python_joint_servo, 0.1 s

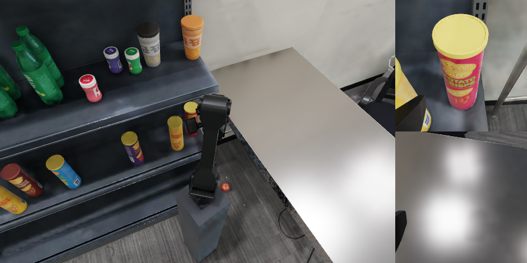R joints 0 71 73 -44 0 0, 354 -251 548, 74 0 -67, 0 -100 0, 86. L joints 42 112 29 41 -25 -21, 231 552 251, 22 77 -60, 96 -28 0, 73. Camera -209 10 1139, 35 46 -82, 80 -60 0
right.servo_j([-0.001, 1.239, 1.277, -0.775, 0.003, -0.002])
right.gripper.move(0.086)
left.servo_j([0.725, 1.952, 0.504, 0.714, -0.444, -0.369])
left.gripper.move(0.073)

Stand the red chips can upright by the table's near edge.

pass
